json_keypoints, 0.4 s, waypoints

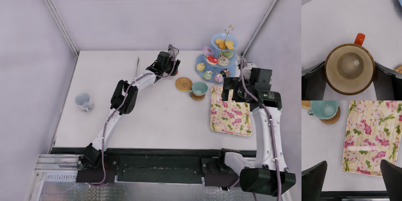R 264 -329 242, 69 1 -72, 0 -100 -1, 86. L 596 -79 53, 76 -49 -43, -54 -84 0, 64. Camera -178 14 941, 50 3 -86, 3 -100 -2
{"right": {"points": [180.4, -329.6, 328.3, 263.5, -275.9, 242.2, 263.7, -381.8, 241.5]}, "left": {"points": [504.9, -20.3, 104.5, 573.2, -114.6, 53.3, 619.1, -43.9, 53.5]}}

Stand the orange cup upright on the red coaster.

{"right": {"points": [180.6, -329.7, 328.5, 263.5, -276.0, 242.2, 263.8, -381.8, 241.5]}, "left": {"points": [504.9, -19.9, 87.4, 567.2, -123.1, 35.8, 624.8, -34.3, 36.1]}}
